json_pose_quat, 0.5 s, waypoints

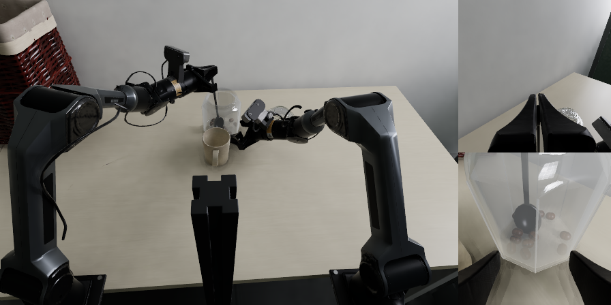R 490 -60 28, 51 72 -48, 82 -58 0, 79. L 535 15 219, 70 -72 -6, -70 -70 14, 3. Camera -154 -5 651, 66 -3 -75, -3 -100 2
{"right": {"position": [0.490, -0.060, 0.028], "rotation": [0.234, -0.763, -0.396, -0.454], "gripper": 0.079}, "left": {"position": [0.535, 0.015, 0.219], "rotation": [0.312, 0.688, -0.233, 0.612], "gripper": 0.003}}

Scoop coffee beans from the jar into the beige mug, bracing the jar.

{"right": {"rotation": [0.235, -0.762, -0.397, -0.455], "gripper": 0.080}, "left": {"position": [0.512, 0.013, 0.210], "rotation": [0.215, 0.733, -0.053, 0.643], "gripper": 0.000}}
